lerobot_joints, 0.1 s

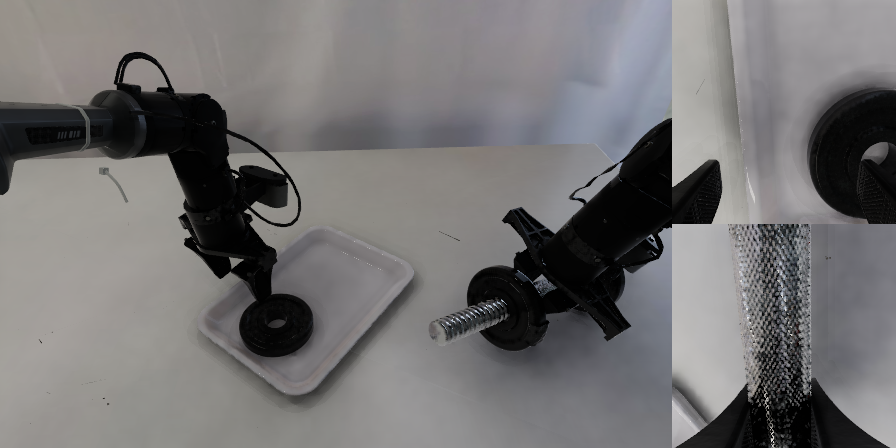R joints -4 108 -59 33 43 35, 358 -254 57, 18 29 -94, -85 -44 -30, 25. L joints -29 128 -103 -8 65 16, 416 96 52, 0 -13 -99, -64 -76 10, 76. Camera -10 -43 462, 79 2 -61, 0 -100 -4
{"right_j1.pos": -4.4, "right_j2.pos": 107.7, "right_j3.pos": -59.3, "right_j4.pos": 32.6, "right_j5.pos": 42.8, "right_j6.pos": 34.6, "right_grip.pos": 25, "left_j1.pos": -28.9, "left_j2.pos": 128.0, "left_j3.pos": -103.2, "left_j4.pos": -8.3, "left_j5.pos": 65.4, "left_j6.pos": 15.8, "left_grip.pos": 76}

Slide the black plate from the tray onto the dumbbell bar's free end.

{"right_j1.pos": -4.4, "right_j2.pos": 107.7, "right_j3.pos": -59.3, "right_j4.pos": 32.6, "right_j5.pos": 42.8, "right_j6.pos": 34.6, "right_grip.pos": 0, "left_j1.pos": -32.1, "left_j2.pos": 125.1, "left_j3.pos": -99.9, "left_j4.pos": -5.1, "left_j5.pos": 63.0, "left_j6.pos": 7.1, "left_grip.pos": 79}
